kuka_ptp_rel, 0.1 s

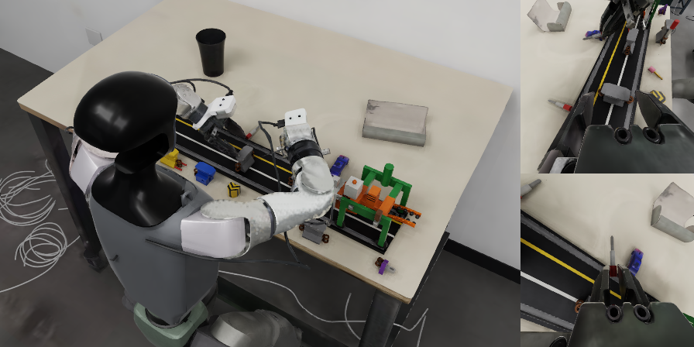R joints -73 -33 63 23 75 53 -21, 415 -71 58, 64 10 -76, 51 -79 33, 10. L joints -58 59 -59 12 -50 23 -45, 344 78 74, 27 -71 -65, -94 -34 -2, 58. Camera -354 -464 923, 56 39 -73, 57 -82 0

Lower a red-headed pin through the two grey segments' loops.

R: PTP_REL {A1 -0.72, A2 -2.37, A3 1.84, A4 -3.78, A5 -2.15, A6 -0.04, A7 1.92}
R: GRIP(0.0)
L: PTP_REL {A1 1.35, A2 0.58, A3 1.38, A4 -4.01, A5 -3.05, A6 2.78, A7 7.10}
L: GRIP(58.6)
